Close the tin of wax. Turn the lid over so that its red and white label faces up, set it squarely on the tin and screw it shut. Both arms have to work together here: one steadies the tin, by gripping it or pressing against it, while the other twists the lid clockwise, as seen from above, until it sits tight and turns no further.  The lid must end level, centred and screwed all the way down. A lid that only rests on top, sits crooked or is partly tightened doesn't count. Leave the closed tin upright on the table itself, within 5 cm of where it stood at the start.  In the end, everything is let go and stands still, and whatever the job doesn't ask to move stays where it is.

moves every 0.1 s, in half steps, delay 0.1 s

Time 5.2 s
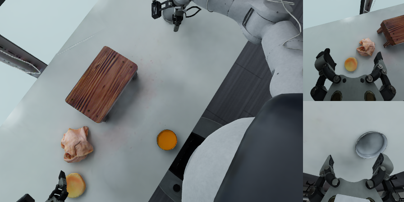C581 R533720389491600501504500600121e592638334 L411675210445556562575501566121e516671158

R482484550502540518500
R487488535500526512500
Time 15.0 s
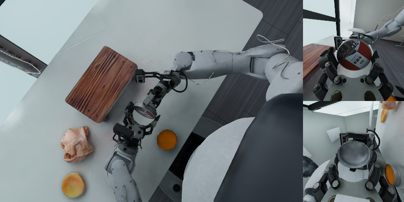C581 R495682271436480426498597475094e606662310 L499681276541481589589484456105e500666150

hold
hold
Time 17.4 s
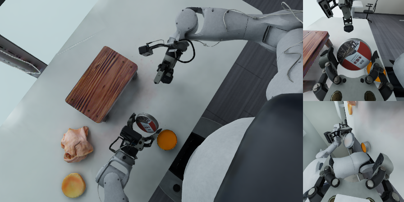C581 R511686298460542418529590532121e609641329 L502693262552524582585495448105e488654137

R530478583579466463500 L515554409445524551490
R528476580577466464500 L516552411446524549490
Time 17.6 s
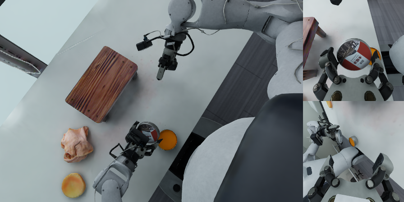C581 R516686307479569430536572560121e604635333 L503699252551550570581500441105e482648133

R528476580576464462500 L517552412446524549490
R538482590581464459500e420324545 L516542425455522544490
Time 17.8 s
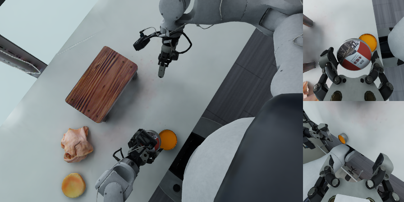C581 R518685312493583444535554576121e599628337 L504706243545572553575502434105e479645132

R545478605590464455500e409308529 L517534439463518534490
R542478601582468461500e417328516 L515522461475512521490
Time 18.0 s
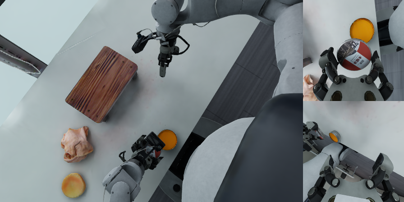C581 R519684315505590458532539586121e593618341 L504711235536586537570502428105e477644134

R540476598572474467500e428350504 L514512477486508512490
R527476578551484479500e456396498 L508504490493502504490e488492508
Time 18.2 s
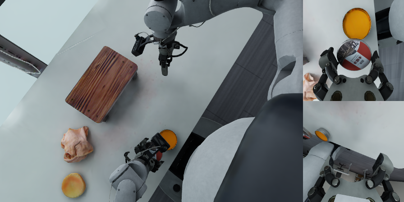C581 R522684321518596476527518595121e587608342 L505713231531591529567501425105e477645136

R510480544525494491500e481448496 L509500496e488490503
R500492512506498498500 L506500498
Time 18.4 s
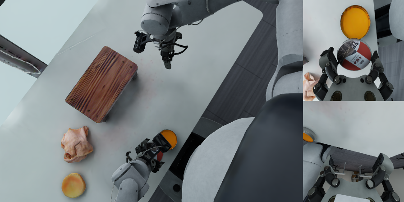C581 R525682327524597492523502597121e583599342 L505713231529592527566501425105e476644136

L505500497
L503500498
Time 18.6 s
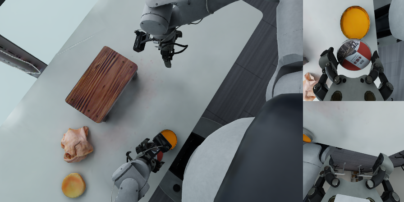C581 R525681328525597493523501597121e583598342 L506713231530592527566501425105e475644137

L503500498
hold
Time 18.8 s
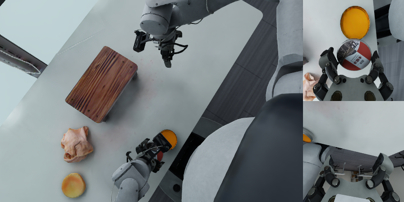C581 R525681328525597493523501597121e583598342 L506713231530592527566501425105e475644137

hold
hold
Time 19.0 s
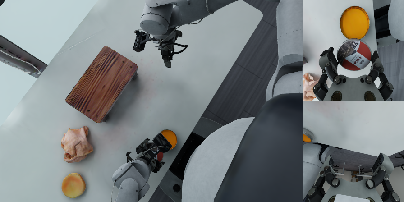C581 R525681328525597493523501597121e583598342 L506713231530592527566500425105e475644137

hold
L509502506
L515502512
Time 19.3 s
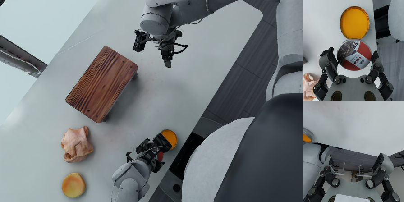C581 R525681328525597493523501597121e583598342 L506713231530592527566500425105e475644137

L533504529
L547506539
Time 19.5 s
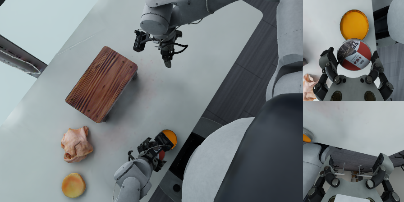C581 R525681328525597493523501597121e583598342 L508713232530592527567500425105e475646139

L558508545503500501490
L560512547
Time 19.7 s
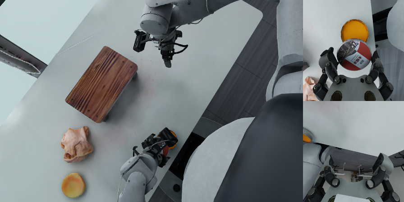C581 R525681328525597493523501597121e583598342 L513714237529592527567501426105e477649143

L550516536
L537520528
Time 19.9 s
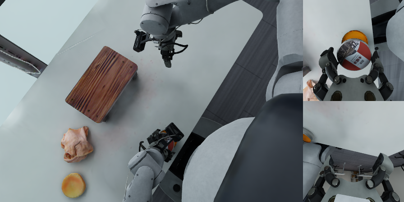C581 R525681328525597493523501597121e583598342 L518715241529591528567502426105e478653148

L518528512
L509530503
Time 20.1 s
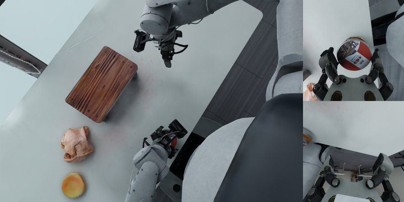C581 R525681328525597493523501597121e583598342 L521717244529591528567502425105e480655150

L503530498
L504526499
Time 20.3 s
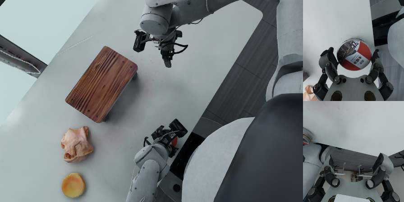C581 R525681328525597493523501597121e583598342 L522719244529591528567502426105e481656151

L501522497
L502514499
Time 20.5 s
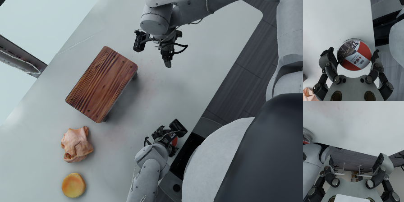C581 R525681328525597493523501597121e583598342 L522722244529591528567502426105e481656151

L502508499
L502504499
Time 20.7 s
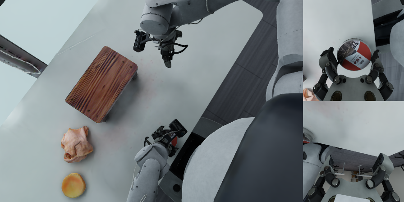C581 R525681328525597493523501597121e583598342 L522723244529591528567502426105e481656151

hold
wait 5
L500500500500500500517
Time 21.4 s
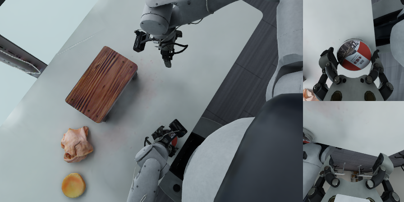C581 R525681328525597493523501597121e583598342 L522723244529591528567502426105e482657151

R501500497 L500500500500500500517
R499508477501500502500 L497500499503498501514
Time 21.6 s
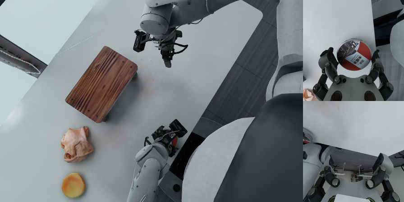C581 R525681328525597493523501597121e583598342 L522723244529591528567501425112e482657151

R498514456502502503500e488480496 L496500498506494501500
R498528420502500506500e478482495 L487498492518486498500
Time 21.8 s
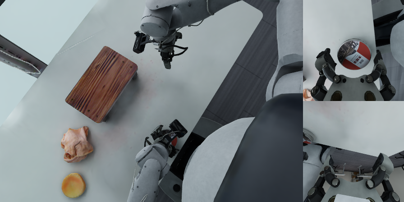C581 R524682325524597493524501597121e582597342 L522723244529591529567503426120e482656150

R497532401503498508500 L482494488527478494500
R498538377501496509500 L472496473534470494500
